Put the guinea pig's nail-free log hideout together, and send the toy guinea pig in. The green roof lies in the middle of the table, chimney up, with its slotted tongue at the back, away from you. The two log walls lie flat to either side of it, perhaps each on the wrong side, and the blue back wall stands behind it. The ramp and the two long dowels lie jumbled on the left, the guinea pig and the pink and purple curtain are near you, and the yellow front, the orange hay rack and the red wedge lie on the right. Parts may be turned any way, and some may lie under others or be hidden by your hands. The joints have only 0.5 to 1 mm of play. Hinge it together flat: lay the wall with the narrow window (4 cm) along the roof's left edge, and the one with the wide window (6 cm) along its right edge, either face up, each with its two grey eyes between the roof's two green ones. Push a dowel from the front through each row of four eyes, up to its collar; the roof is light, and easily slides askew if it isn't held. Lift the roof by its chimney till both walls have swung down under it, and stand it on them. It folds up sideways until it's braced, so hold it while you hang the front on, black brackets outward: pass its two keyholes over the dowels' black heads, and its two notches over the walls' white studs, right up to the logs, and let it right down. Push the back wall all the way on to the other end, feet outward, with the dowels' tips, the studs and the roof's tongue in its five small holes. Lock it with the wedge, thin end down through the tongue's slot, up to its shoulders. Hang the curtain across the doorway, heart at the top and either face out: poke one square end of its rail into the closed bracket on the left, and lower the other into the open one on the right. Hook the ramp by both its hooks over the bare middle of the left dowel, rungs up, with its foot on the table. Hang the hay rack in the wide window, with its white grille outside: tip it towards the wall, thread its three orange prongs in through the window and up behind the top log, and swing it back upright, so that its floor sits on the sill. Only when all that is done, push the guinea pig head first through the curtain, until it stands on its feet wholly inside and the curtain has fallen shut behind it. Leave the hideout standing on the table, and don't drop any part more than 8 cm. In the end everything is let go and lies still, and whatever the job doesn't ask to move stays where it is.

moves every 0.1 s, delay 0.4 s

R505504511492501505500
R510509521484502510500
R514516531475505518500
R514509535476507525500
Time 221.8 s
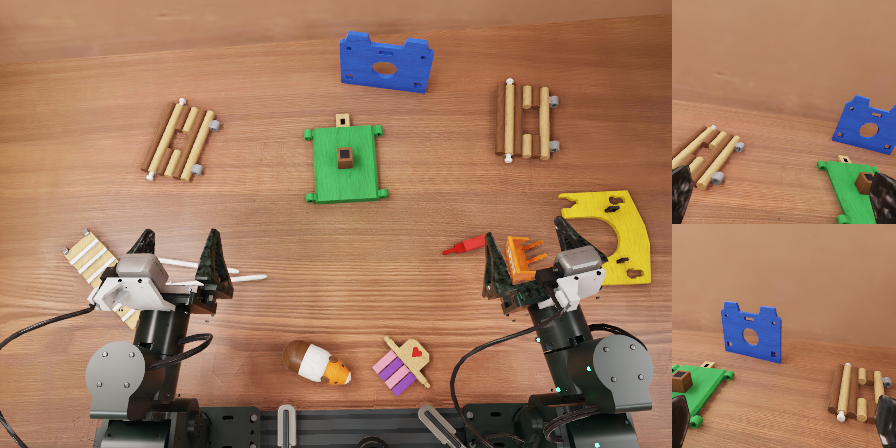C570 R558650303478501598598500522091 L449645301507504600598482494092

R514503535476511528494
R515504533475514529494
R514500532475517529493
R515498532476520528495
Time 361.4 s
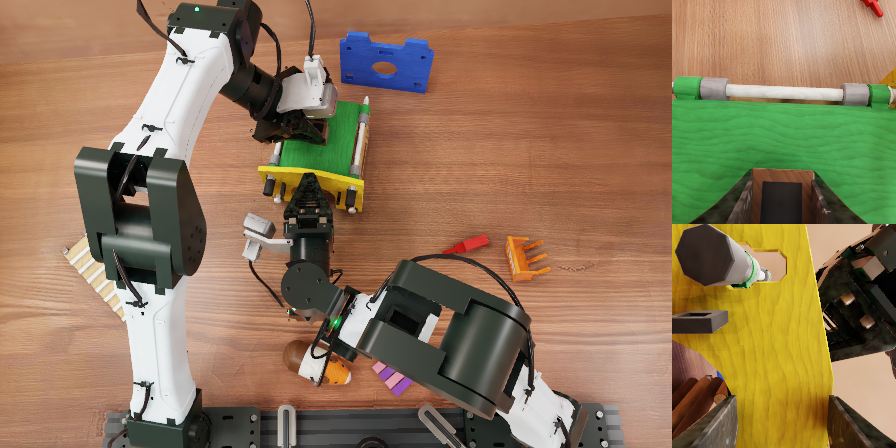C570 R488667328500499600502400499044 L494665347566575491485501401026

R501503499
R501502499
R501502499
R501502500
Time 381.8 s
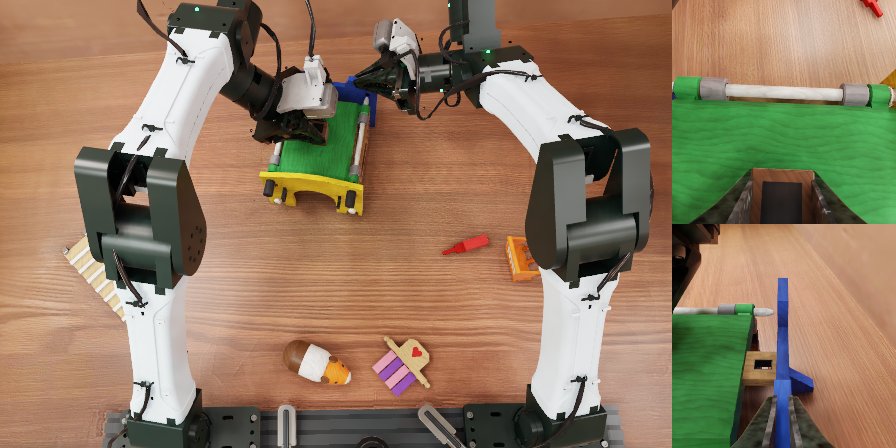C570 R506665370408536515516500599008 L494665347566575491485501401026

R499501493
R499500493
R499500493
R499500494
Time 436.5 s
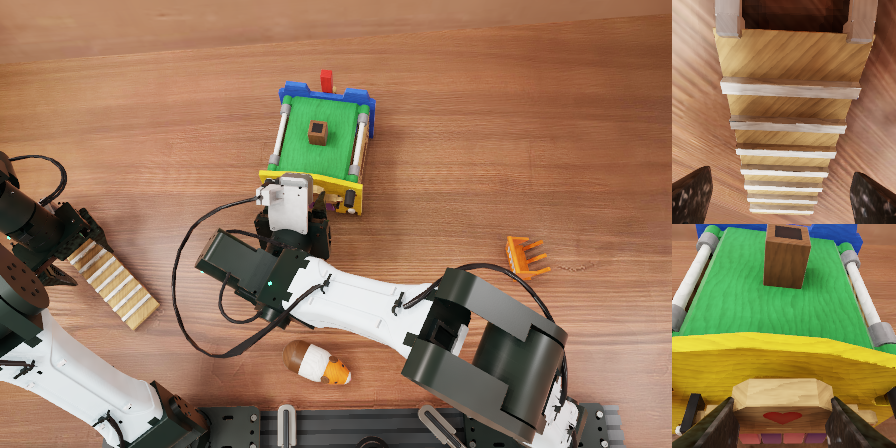C570 R488672325520543588598488483043 L398688302524594477569500573072

R499499500500500501490
R498499500
R498499500
R497499500
R496500500500501502490
R496500500
R496500500
R497500499
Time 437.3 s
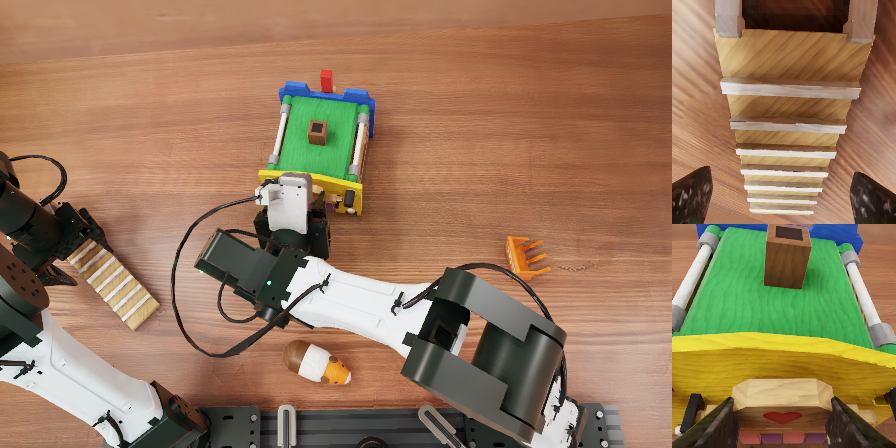C570 R487672325520543588598488483043 L398688302524594477569500573072

R498500499
hold
hold
hold
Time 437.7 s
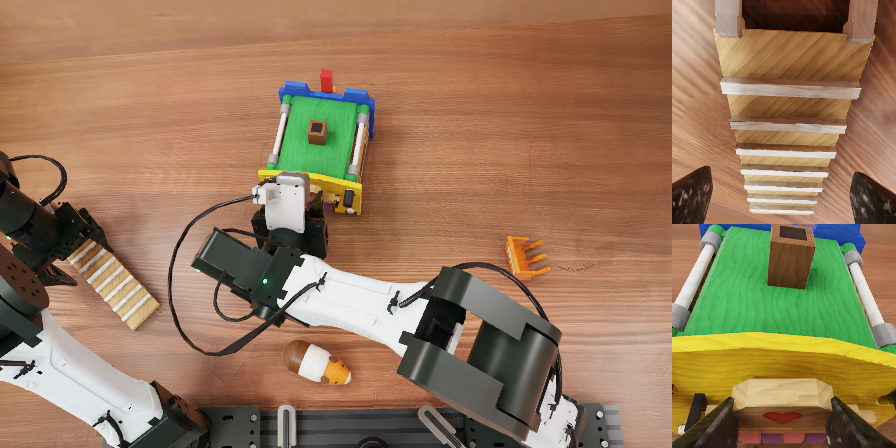C570 R487672325521543588598488483043 L398688302524594477569500573072

hold
hold
hold
hold
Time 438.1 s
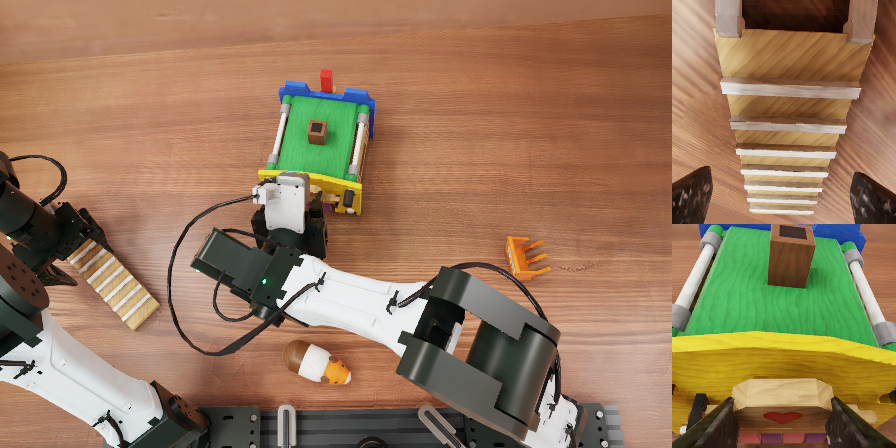C570 R487672325521544588598489483043 L398688302524594477569500573072

hold
R502501500
R505502499
R506501500500501501490
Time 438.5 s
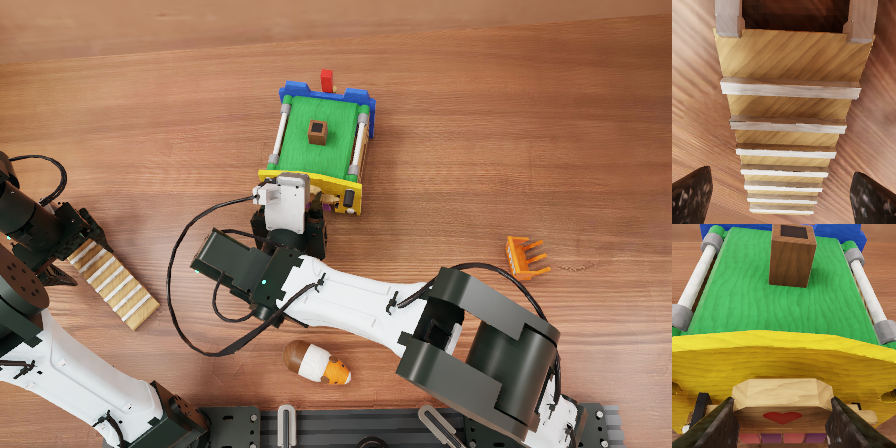C570 R486672325520543588598489482043 L398688302524594477569500573072

R507500501500501502490
R507502501500501503490
R508505500500500503490
R510508499499500502490
R511508499498500501490
R509507499498500502490
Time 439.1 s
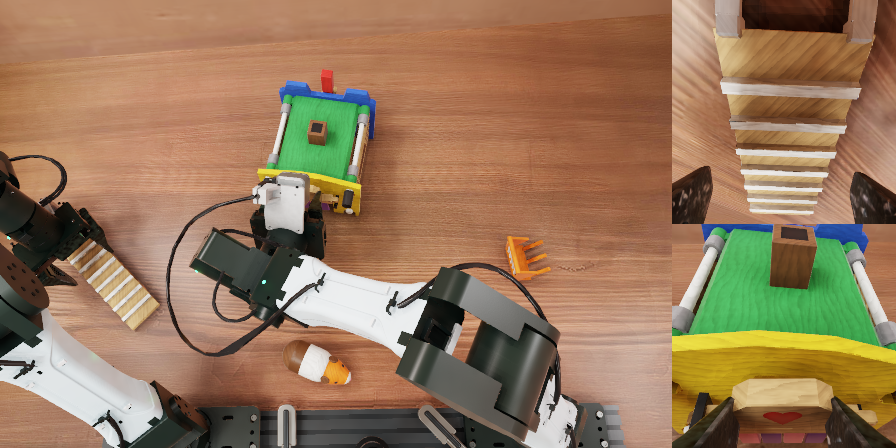C570 R486672325520543588598491482043 L398688302524594477569500573072

R508507499498500502490
R506506499498499503490
R506506499498499504490
R506506499497499503490
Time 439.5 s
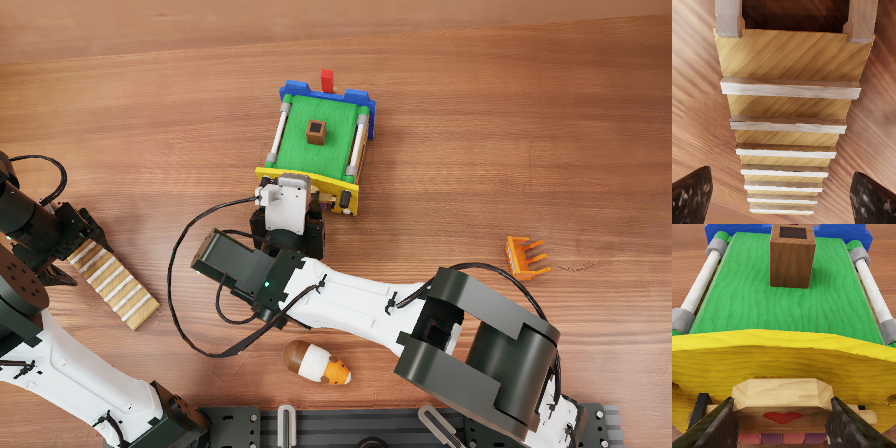C570 R485673326518542589598495482043 L398688302524594477569500573072

R506506498496499502490
R506506498496499502490
R505506498496499503490
R506506498496499503490
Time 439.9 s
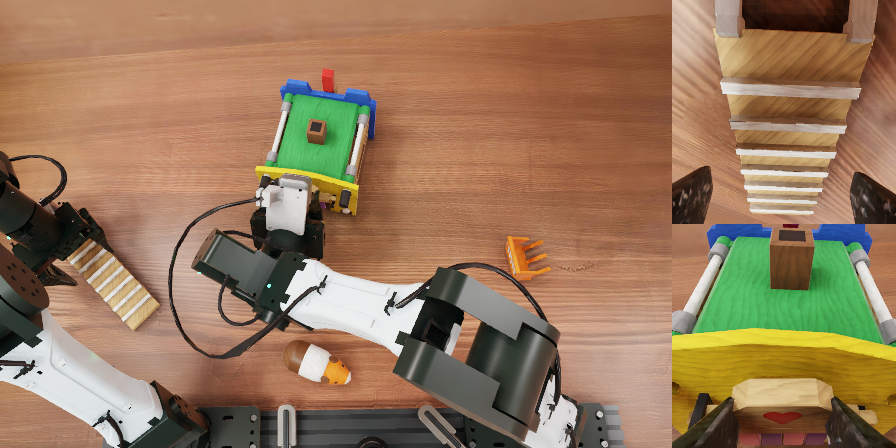C570 R485673326518540590598497481043 L398688302524594477569500573072

R505506498496499502490
R503506498497499501490
R503506499
R503506500
R502505500
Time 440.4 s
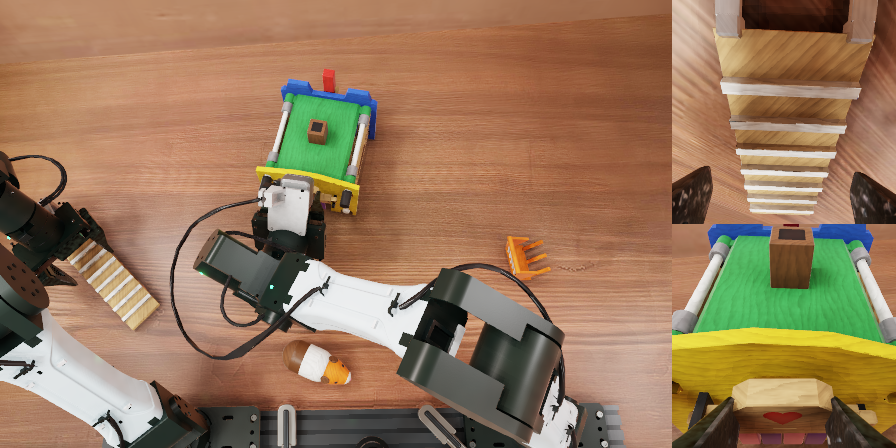C570 R486673326517541589598499482043 L398688302524594477569500573072

R502505500
R502504500
R502502500
hold
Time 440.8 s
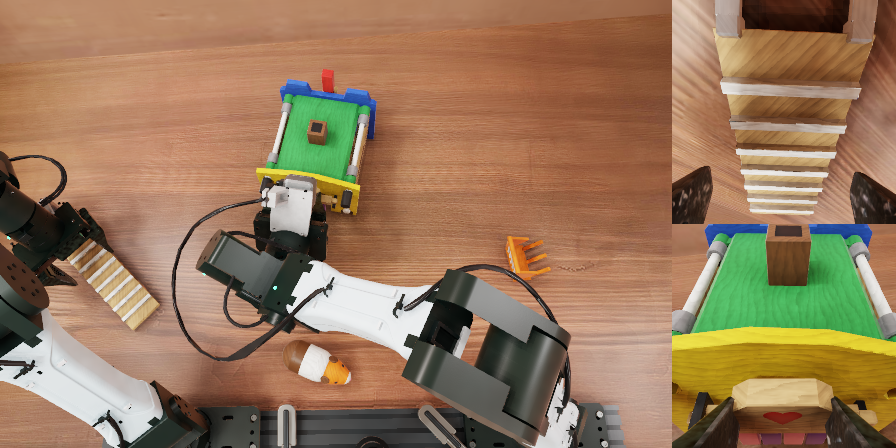C570 R486673325516542589598500482043 L398688302524594477569500573072

hold
hold
R501500500500501498518 L500502501
R502500500500501498518 L500504501
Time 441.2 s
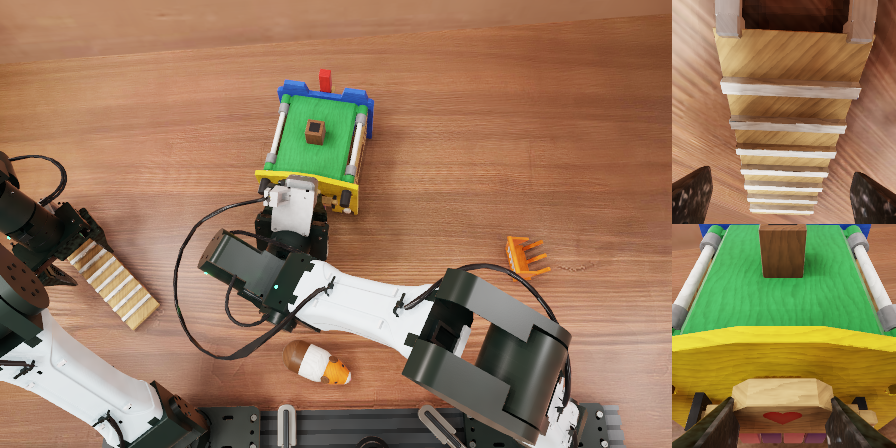C570 R486674325515544588599501483043 L398688302524594477569500573072

R497494496501500500516 L500510503
R491487492503500502500 L500516504499501500500
R494483479502500501500 L501521503
R496478469502501503500 L502526501497501498500
R513474463501505508500 L504522499496501497500
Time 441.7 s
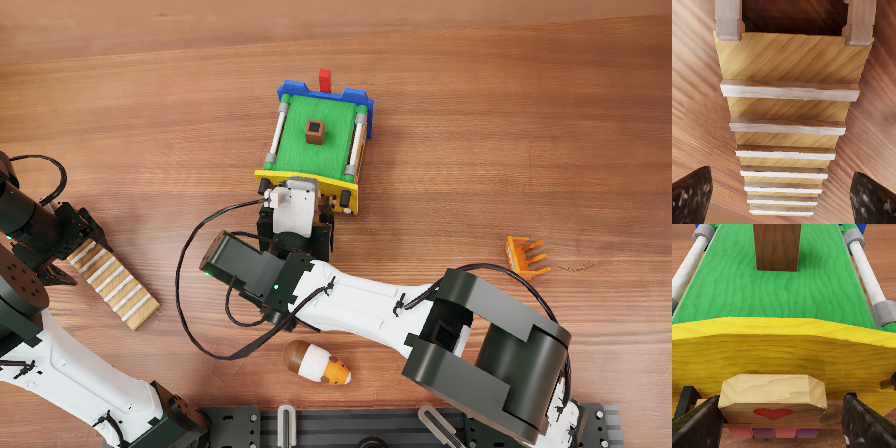C570 R487675325516545588599498483059 L398688302523595478569500573072

R530467463501511514500 L505516497496501497500
R548466468499518519500 L505511497497501497500
R554472472498523522500 L505510497497500498500
R557477478495528524511 L505510498497500498500
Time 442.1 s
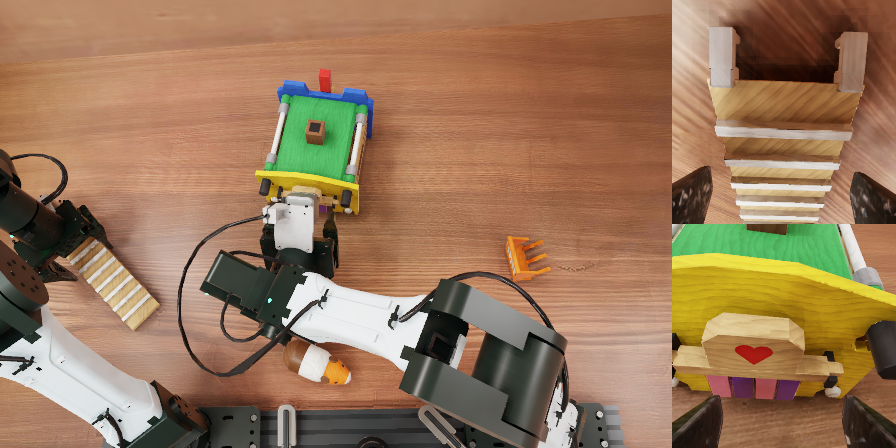C570 R490677317520548585598487484060 L396692304522596480569500573072

R560479483493531525511 L505510497497501498500
R560479493493536528513 L504509497497500498500
R559479498492538528508 L503506498
R559487500491539525511 L502502500
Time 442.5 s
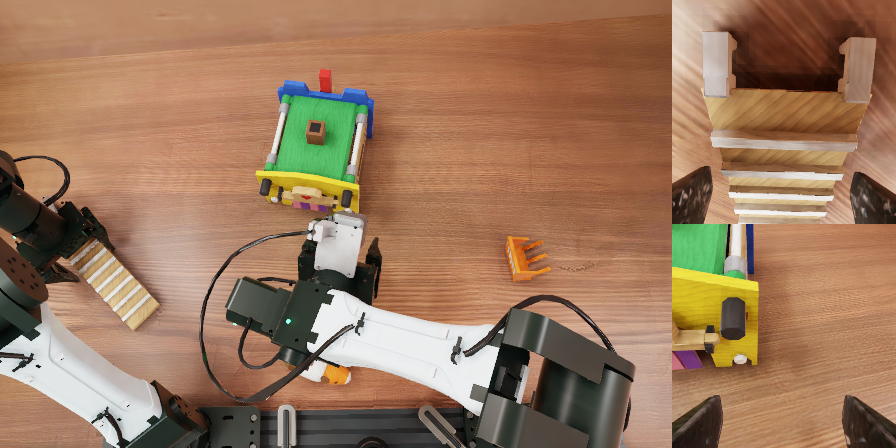C570 R508669306531555577595490469063 L396693304522595479569500573072

R558493499490538522508
R556498501491538520506
R554501502492537520500
R550508500494534518500
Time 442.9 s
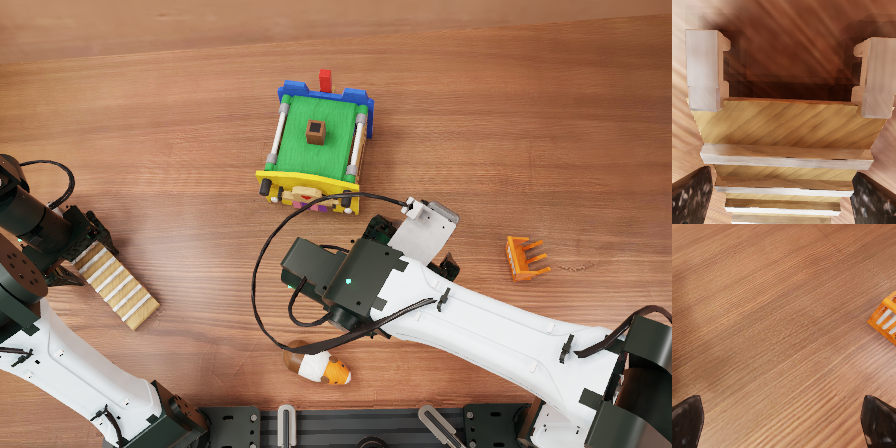C570 R531663304545570555577501436080 L397695303524594477569500573072

R548513497495531516500
R539520493496524512500
R530525492497517509500
R514525494499508506500
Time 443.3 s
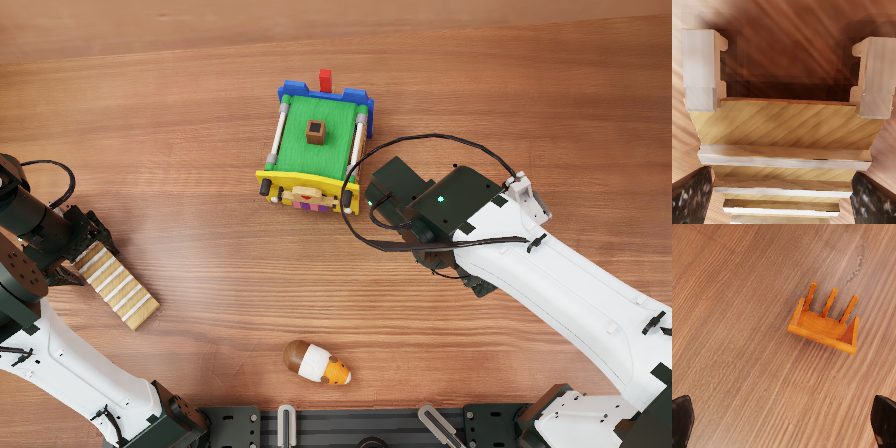C570 R553664305550584524541502409087 L397695303524594477568500573072

R505523497501503503500
R500512500
R500503501
R500498503
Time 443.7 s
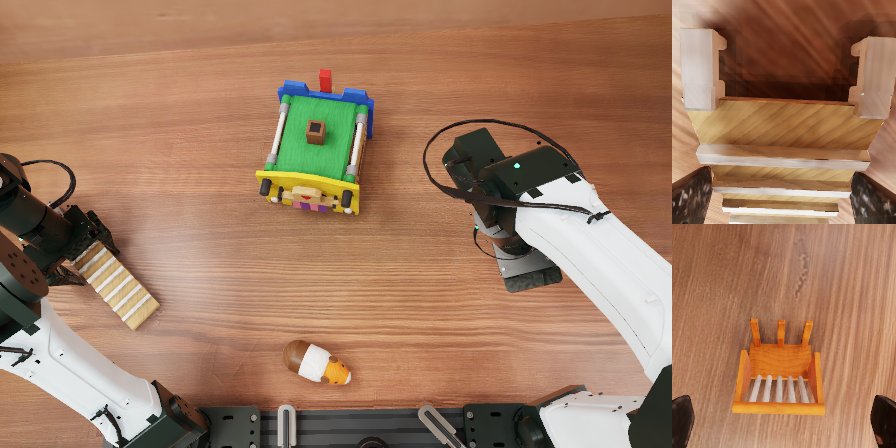C570 R567672302544590504513498401087 L397695303524594477568501573072

R500498503
R500498503
R500498503
R500498502
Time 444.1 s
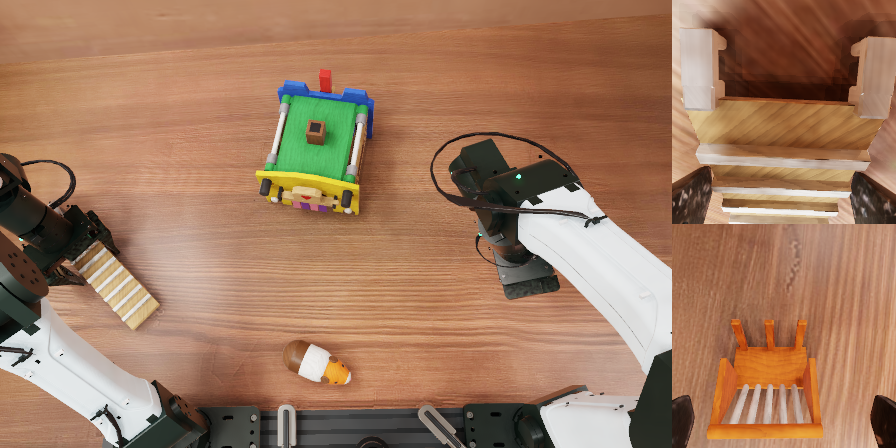C570 R568677301542591503511498401087 L397695303524594477568501573072

R500498502
R500498502
R500498502
R500498501
R500498501
R501498501
R500498501
R500498501
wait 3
L499500500501500500460
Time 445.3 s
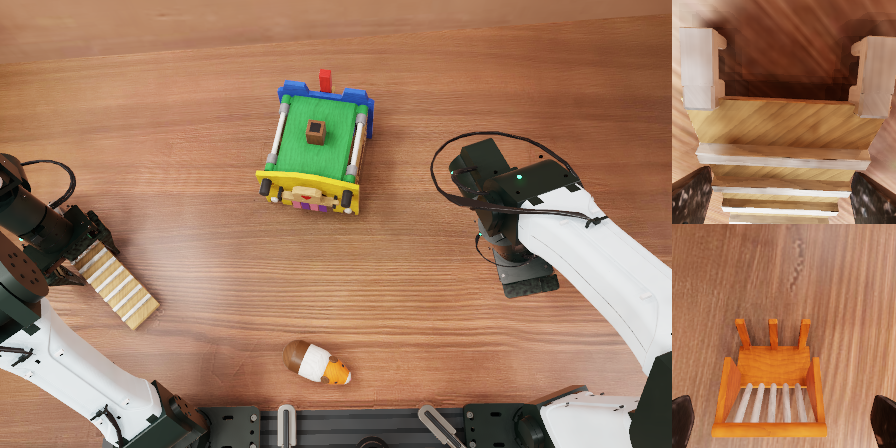C570 R568677302542591504512499401087 L397695303524594477568501573072

L499500500501500500460
L499500500500500500460
L499500500500500500460
L499500500500501500460
hold
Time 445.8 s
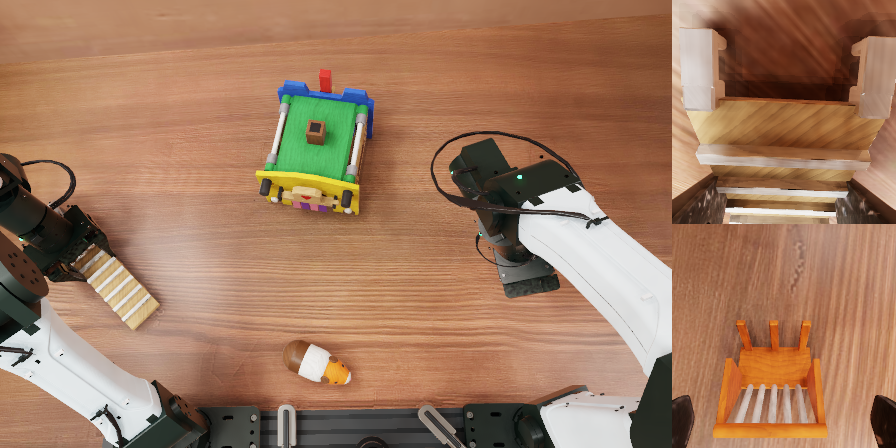C570 R568677302542590505512500401087 L397695303524594477568501573056

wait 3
L497487504503500502490
L493473508505500503490
L500463515507506502490
L507457523510512502490
L520460532513524500490
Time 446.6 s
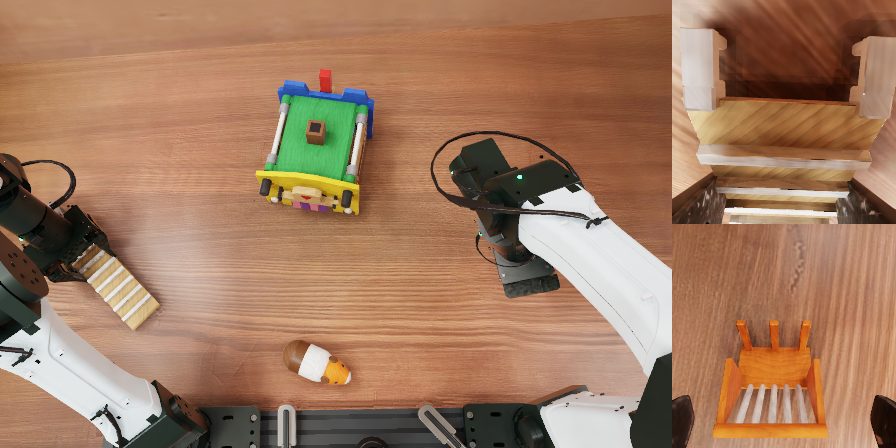C570 R568677302542590505512500401087 L397695303524594477568501573056

L531465539515533497490
L536469541517539495490
L537470539517541493490
L535469537518541493490
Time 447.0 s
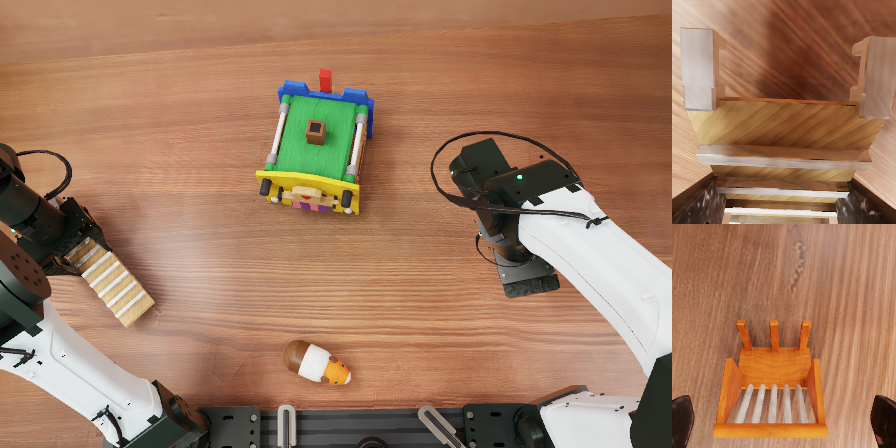C570 R568677302542590505512500401087 L398690304524594475571500570056

L534469536519542493490
L534470534519543493490
L534470533518543493490
L534471532518543493490
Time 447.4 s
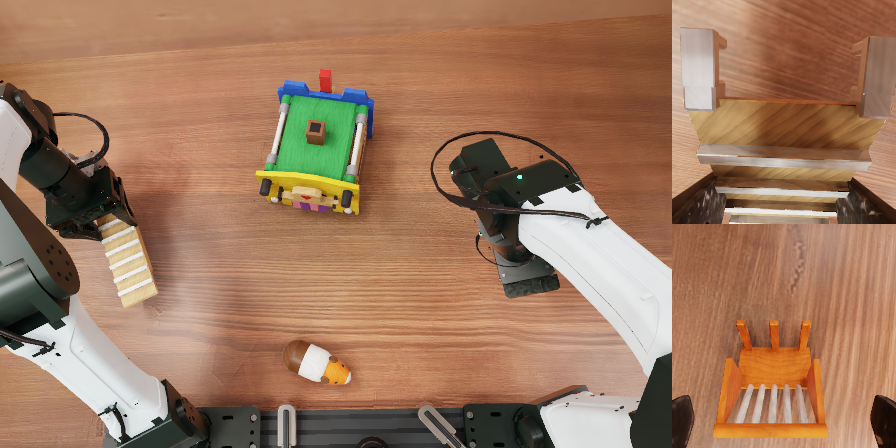C570 R568677302542590505512500401087 L411682317520595477593489534056

L534473531518544493490
L534477529516544492490
L534480528515544492490
L534485528515545492490
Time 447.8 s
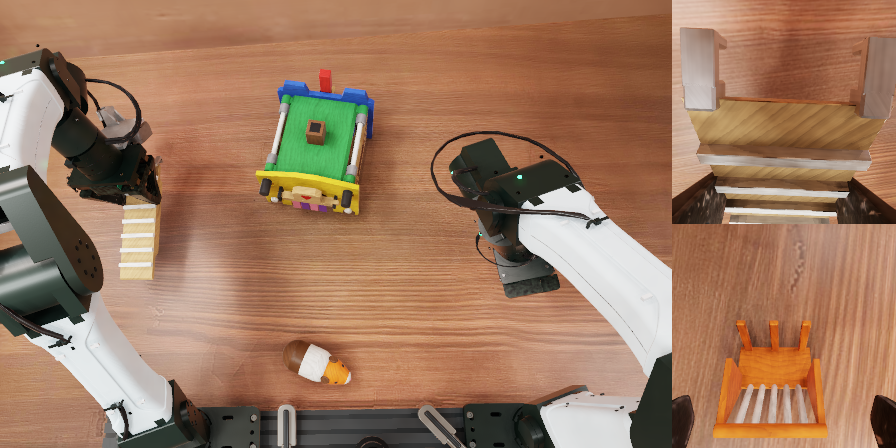C570 R568677302542590505512500401087 L422676327518597482598480490056

L534488526514545492490
L535489525513545492490
L535489525514545493490
L535491525514545493490
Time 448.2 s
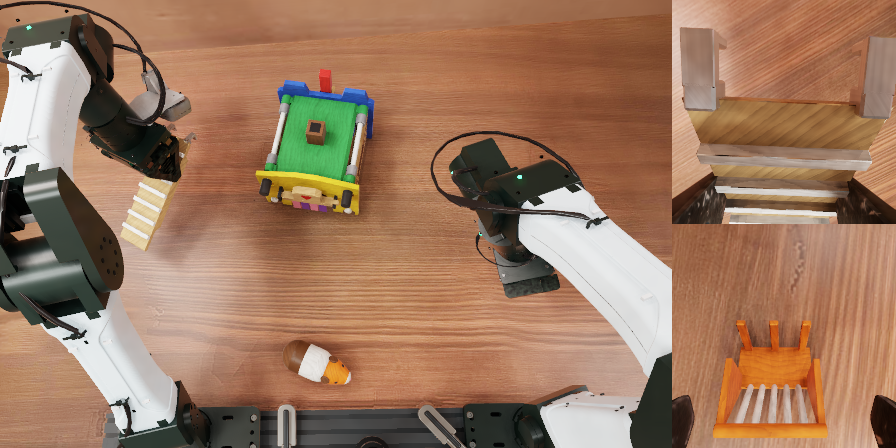C570 R568677302542590505512500401087 L432670335517598488585480451056

L536492524514545492490
L534495525514543493490
L534497524514541493490
L532503519511537493490
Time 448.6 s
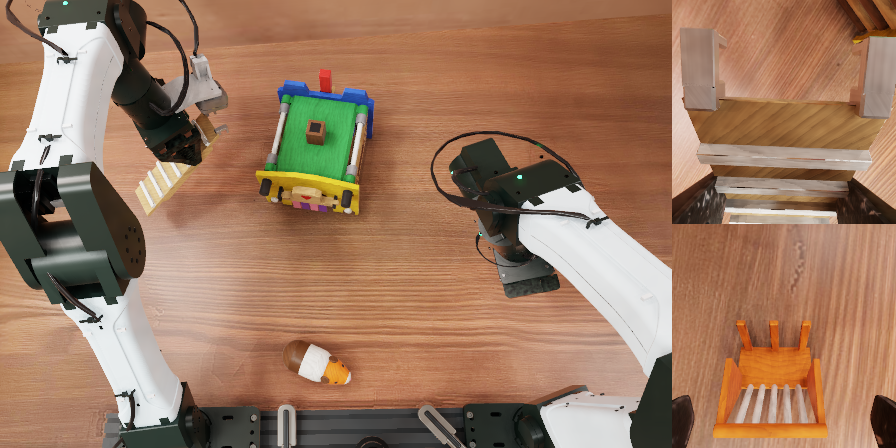C570 R568677302542590505512500401087 L443667343518598493549485414056

L530508514508534494490
L523506509506524495490
L517501507506515496490
L513501505505508497490
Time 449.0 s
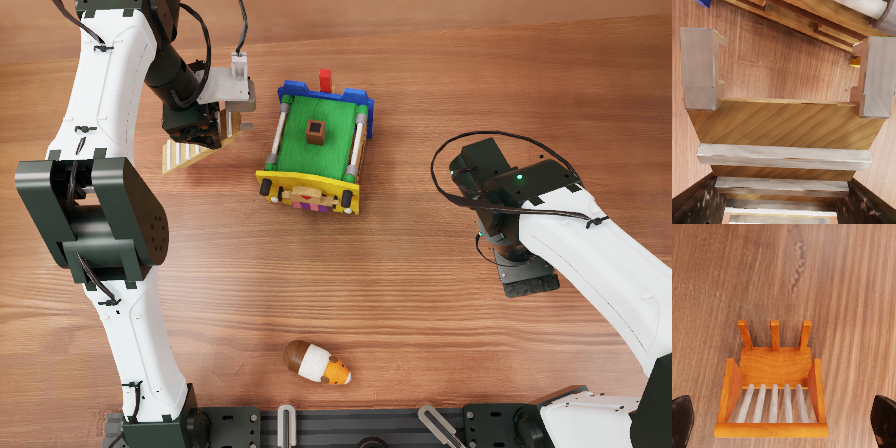C570 R568677302542590505512500401087 L452667349519598496513494401056

L511506503503504498490
L510512499501502498490
L511513497500502499490
L509506497
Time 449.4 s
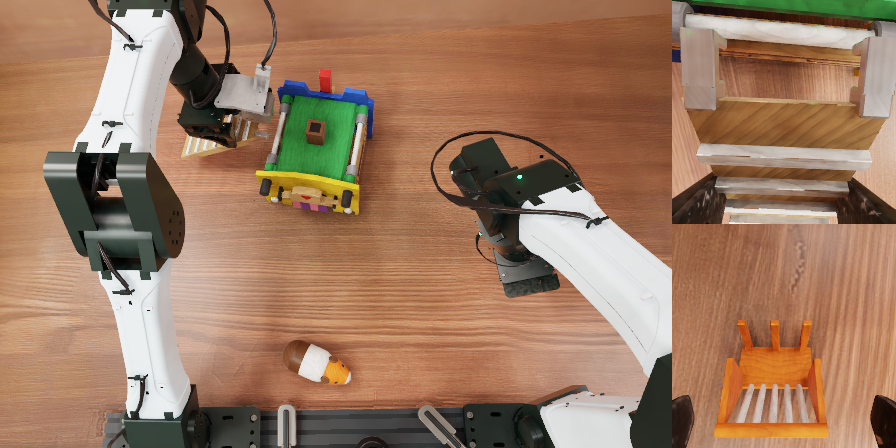C570 R568677302542590505512500401087 L459671352521598496485499401056

L506499498
L504497499
L503497499
L503496499
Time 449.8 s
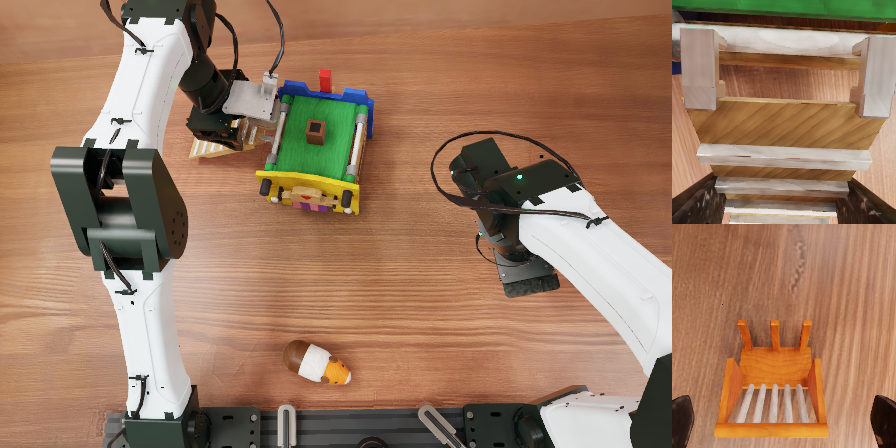C570 R568677302542590505512500401087 L461676352521598496483499401056

L503496499
L503495499
L503494499
L502494499
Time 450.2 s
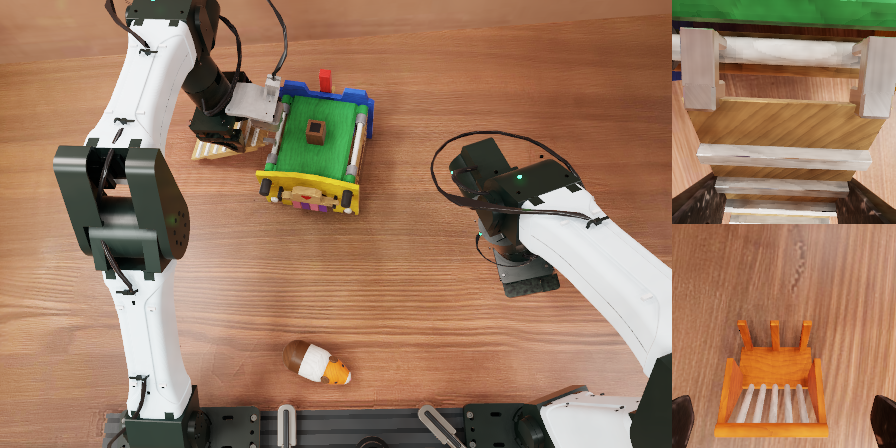C570 R568677302542590505512500401087 L461676352520598495483499402056

L502494500
L502494500
L501494501
L501494501
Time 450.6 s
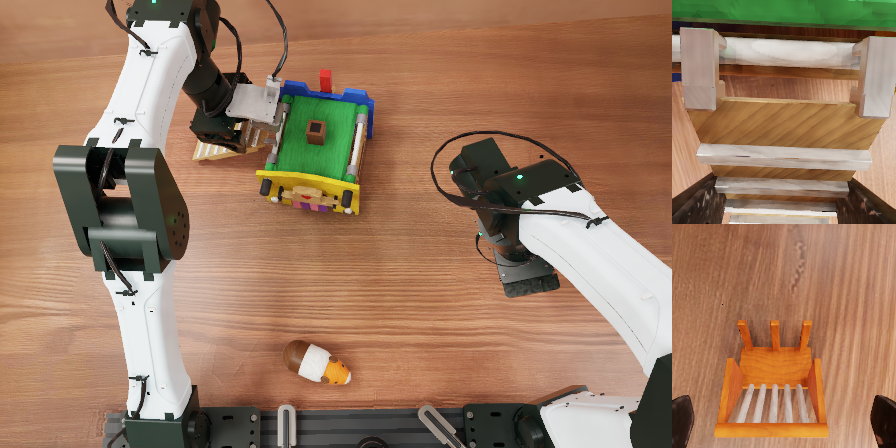C570 R568677302542590505512500401087 L462677352521598495483499402056

L501496501
L500498501
hold
hold
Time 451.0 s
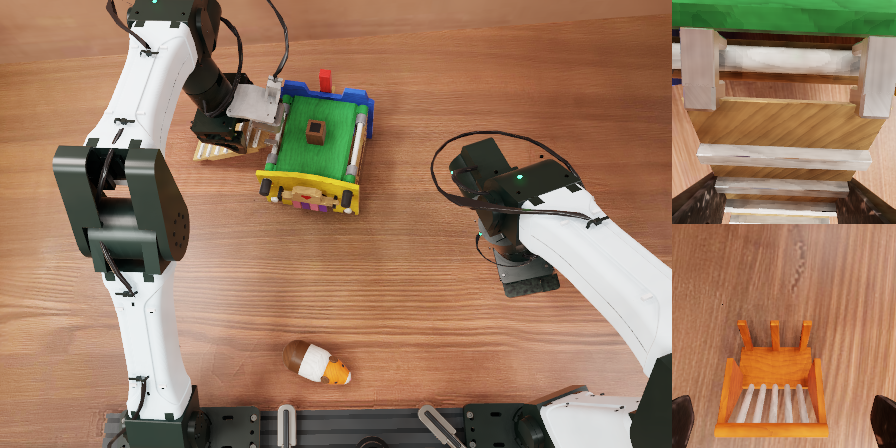C570 R568677302542590505512500401087 L462676352521598495482499402056

hold
L500500501
L501501501
L501502501
L501503501
L501504500
L502505499
L502506498
L501506498
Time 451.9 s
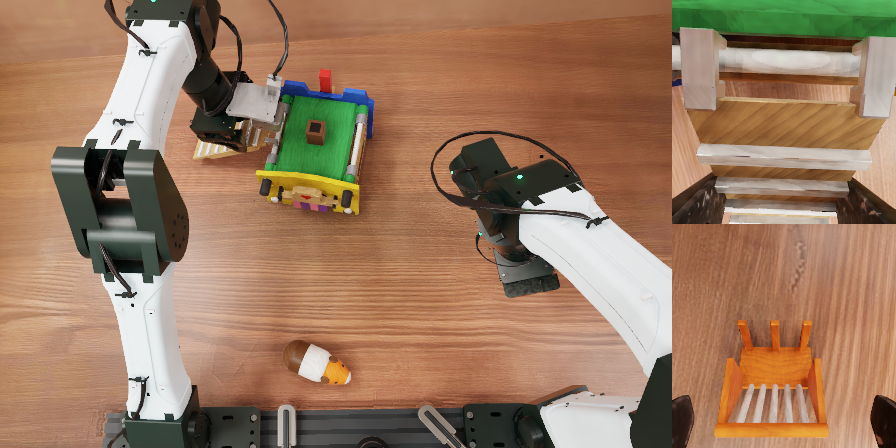C570 R568677302542590505512500401087 L462676352521598496482500402056

L501506499
L501506498
L500507498
L499507498
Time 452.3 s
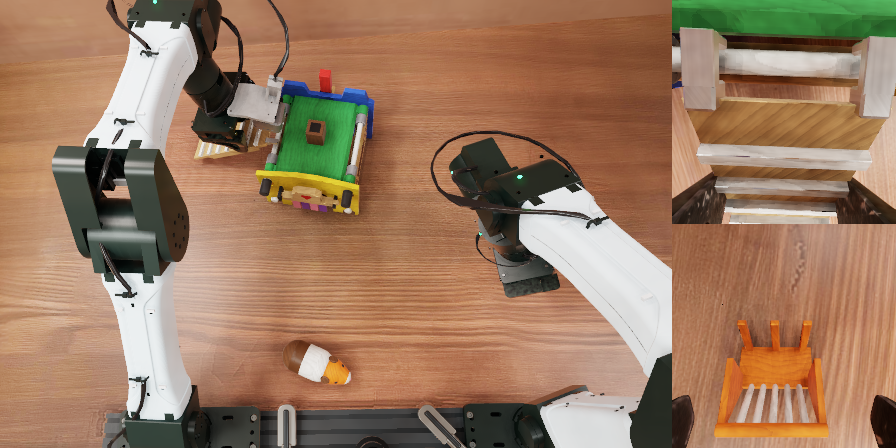C570 R568677302542590505512500401087 L462676352521598497482501402056

L498506498499498499490
L498506498
L499505498
L500503498
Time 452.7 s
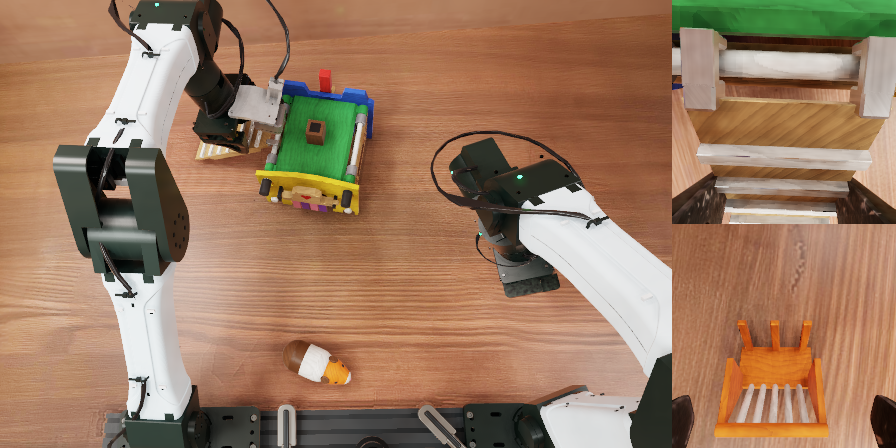C570 R568677302542590505512500401087 L462678352521598497482501402056

L500502499
L499502499
L499502499
L500502499
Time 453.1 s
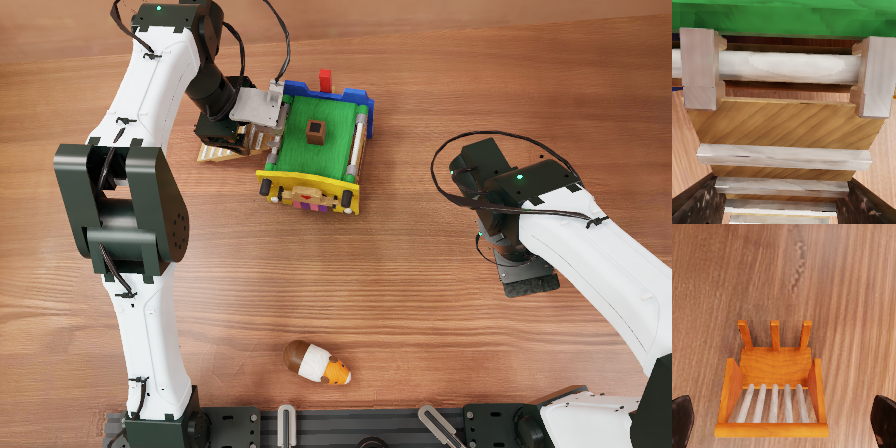C570 R568677302542590505512500401087 L463679352522597497482501402056

L500502499
hold
hold
R500502501 L500501499500500500517
R500503501500500501500 L499501499500500500517
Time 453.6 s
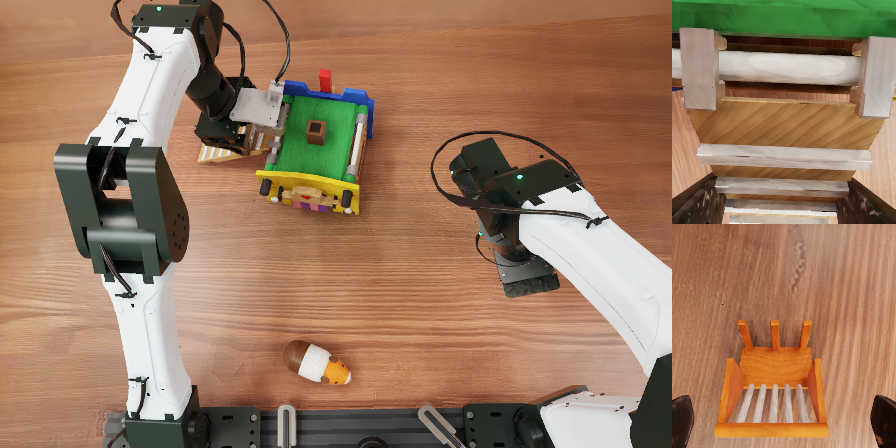C570 R568677302542590505512500401087 L463679352522597497483501402056

R500507501499500502500 L499493502500500500515
R500512501499500503500 L498483504502500500500
R501517500498500504500 L496474505502500500500
R501522496495500505500 L494469502501500500500
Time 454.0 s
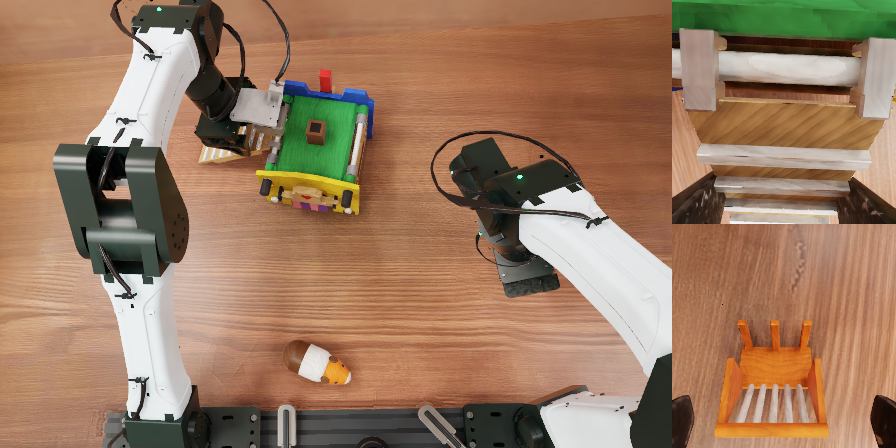C570 R568677302542590505512500401087 L463679352523597497483501401064

R502526491493499505500 L476471494502488502500
R501529490492499505500 L457477487503477503500
R501524488492498503500 L445484478501465504500
R501519487492498502500 L442489477499459505500
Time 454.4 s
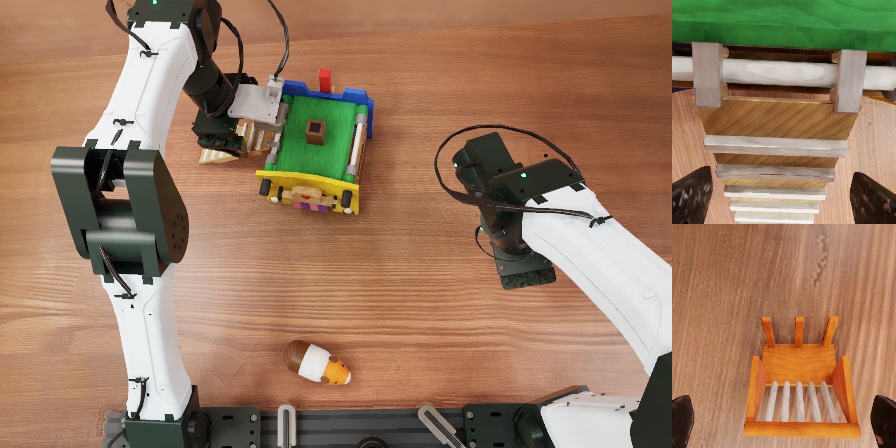C570 R567678306539592510511506401087 L463674351523597496483499401072

R502515487493499501500 L448496476497457505500
R502513488493499500500 L452500477496456504500
R502513488493500500500 L454501478496455503500
R502513489493500500500 L455499479497454503500
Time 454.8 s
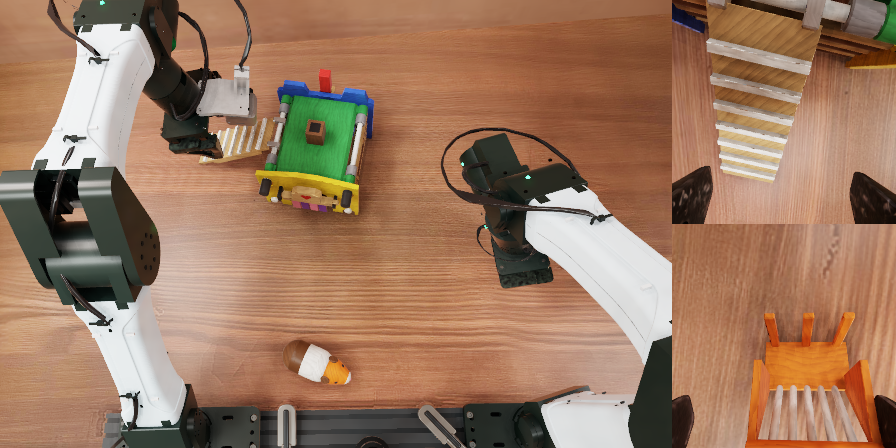C570 R567682307535593509511506401087 L452666347522598504506503400072

R502511490495500500500 L456499480498453503500
R501506494497500500500 L457499480498453503500
R500502497 L457499480498453502500
L457500480499453502500
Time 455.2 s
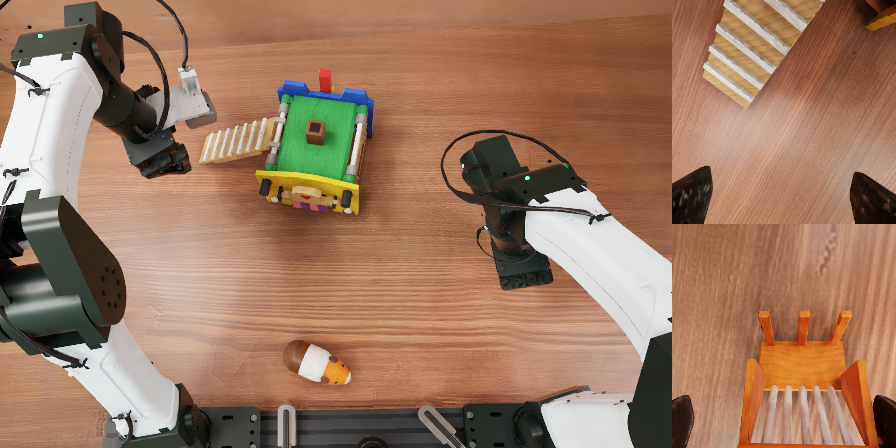C570 R567683306534594507511504401087 L437665340516598511548502412072

L457500479499453501500
L457500478499453501500
L455499478500453501500
L455499478501453501500
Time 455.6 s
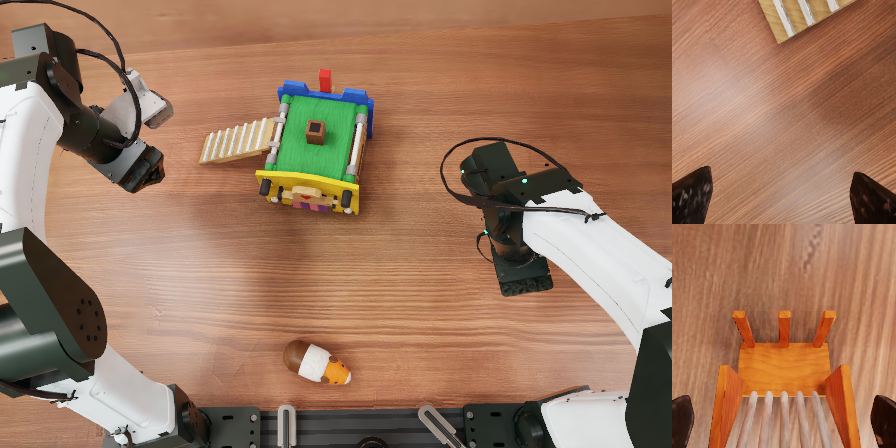C570 R568685304534594504511500401087 L426663335510598516579502439072

L453500477501453501500
L452500475501453501500
L450502473501454501500
L449504472500456500500
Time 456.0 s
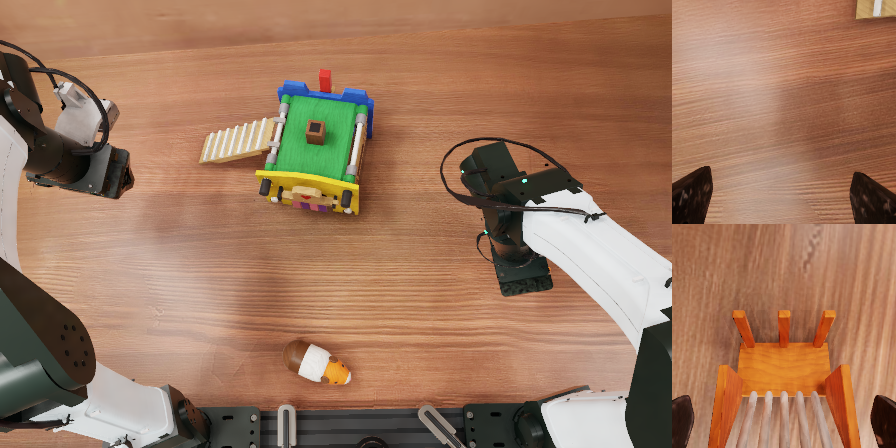C570 R568685304534594504511500401087 L414662329502598520598502481072

L449502472501460500500
L449501473501465501500
L465501481500477501500
L480502489498487502500
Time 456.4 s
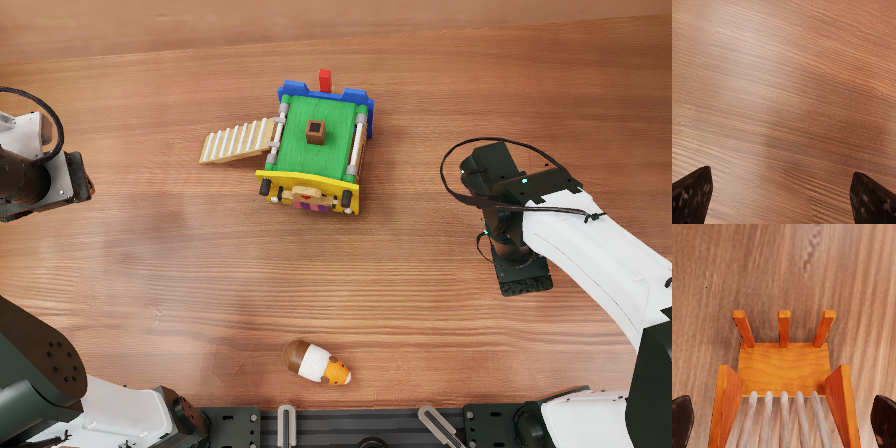C570 R568685304534594504511500401087 L397661321492597522594501533072

L489502496498494502500
L491502497498496502500
L491502498498498502500
L491502498498498502500
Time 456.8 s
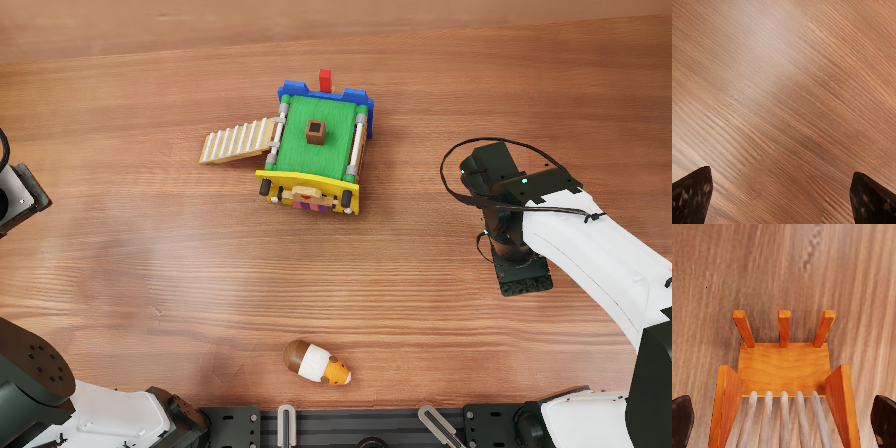C570 R568685304534594504511500401087 L385661314486597521580498561072

L492502498498498502500
L493502499
L494502500
L496502501
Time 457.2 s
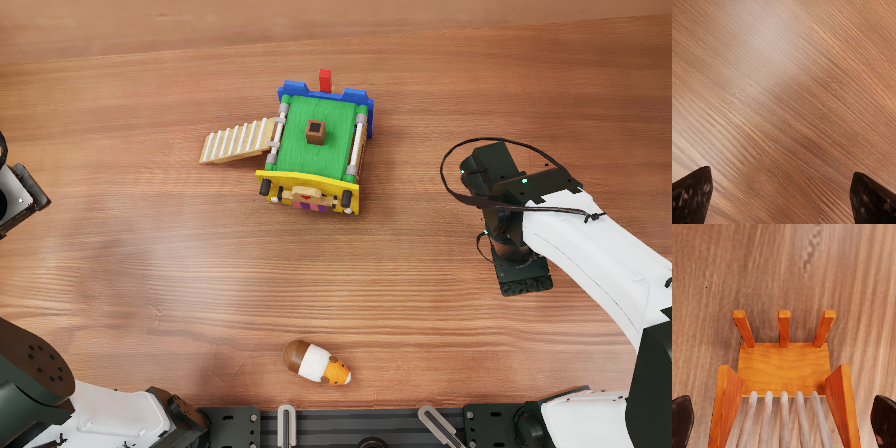C570 R568685304534594504511500401087 L384661313486597521577498563072

L497501501
hold
hold
hold
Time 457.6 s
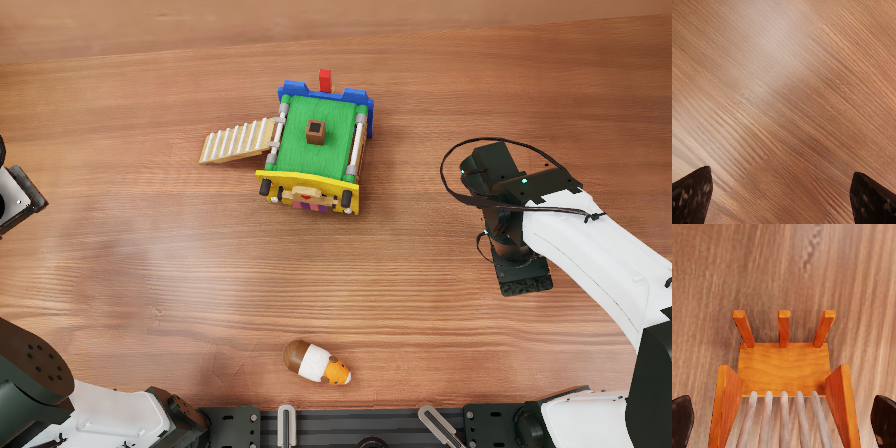C570 R568685304534594504511500401087 L383661313484597519576500565072

hold
R500500500500499500460
R500500500500499500460
R500500500500500500460
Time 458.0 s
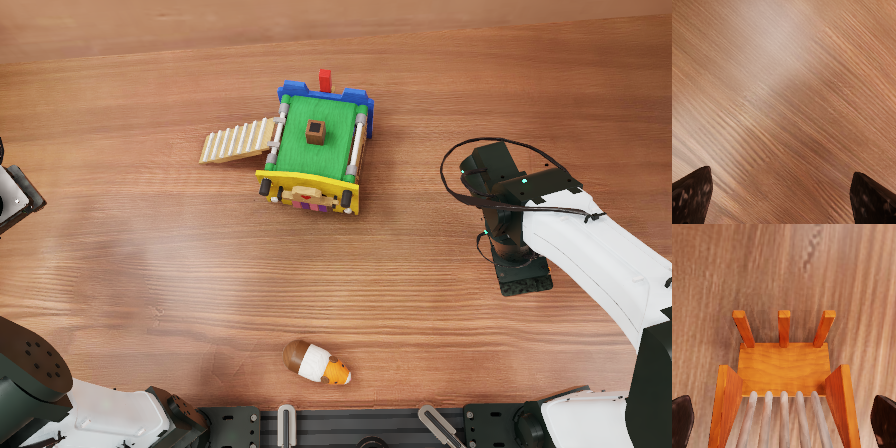C570 R568685304534594504511500401087 L382661313484597519576500565072

R500500501500500500460
R500500501500500500460
R500500501500500500460
hold
